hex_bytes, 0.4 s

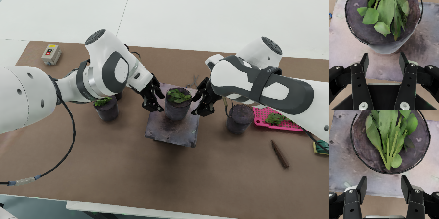R 103 711 479, -49 87 4, 8 0 100, 56. L -18 714 495, 50 87 -4, -7 0 -100, 55. Camera 864, -1 84 55, 100 1 0

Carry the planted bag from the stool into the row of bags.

81580E80D8008008005C180E80080F8008008005D5
